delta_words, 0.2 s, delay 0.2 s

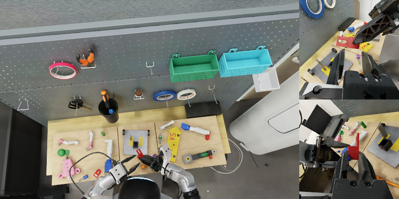R -25 1053 125, -86 30 40, 49 70 53, 17. L -53 1060 114, 78 25 58, 52 25 -81, 32. Camera 1257, 1 93 36, 100 -1 0

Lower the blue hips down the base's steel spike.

R right 0 close 17 L left 13 up 6 near 8 tipaway 0 open 1
